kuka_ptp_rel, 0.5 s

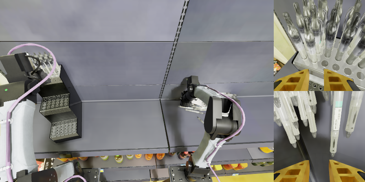R joints -7 109 72 -35 0 95, 412 -330 53, 32 -4 -95, -92 20 -33, 20. L joints 17 72 88 -46 -12 -7, 335 421 379, 74 45 -50, 52 -85 0, 15. Camera -86 13 805, 62 -4 -78, -3 -100 3

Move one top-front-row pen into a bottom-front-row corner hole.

R: PTP_REL {A1 -0.01, A2 -0.03, A3 -0.04, A4 -0.06, A5 0.03, A6 -0.01}
R: GRIP(19.7)
L: GRIP(13.6)
